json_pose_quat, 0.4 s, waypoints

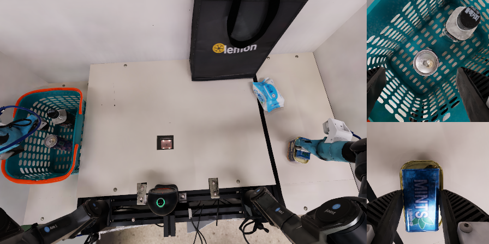R 172 -491 218, 19 -7 -98, -36 -93 0, 42. L 267 504 249, 18 21 -96, 72 -69 -1, 85. Camera 112 -32 852, 29 -2 -96, -6 -100 0
{"right": {"position": [0.172, -0.491, 0.218], "rotation": [0.016, 0.978, -0.182, 0.098], "gripper": 0.042}, "left": {"position": [0.267, 0.504, 0.249], "rotation": [0.060, -0.911, -0.388, -0.126], "gripper": 0.085}}

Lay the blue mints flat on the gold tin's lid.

{"right": {"position": [0.170, -0.492, 0.210], "rotation": [0.017, 0.978, -0.188, 0.094], "gripper": 0.000}, "left": {"gripper": 0.086}}
